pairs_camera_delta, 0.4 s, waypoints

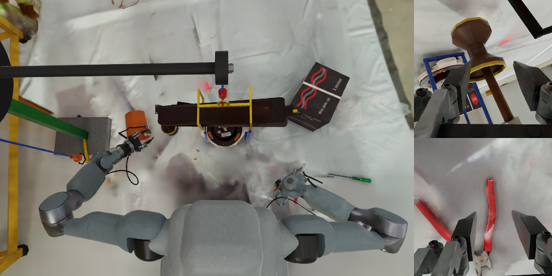R 379 258 1461, 7 19 98, -75 -64 17, 40. L -293 -19 1455, 60 -45 66, -43 -88 -21, 45. Camera 1591, -6 -19 -98

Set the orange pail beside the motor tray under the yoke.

R: position x=+0 y=+0 z=+0 rotation rx=+0.1 ry=+0.0 rz=+0.0 grip=+1 | L: position x=-10 y=+29 z=+46 rotation rx=+8.4 ry=-18.5 rz=-12.9 grip=-1
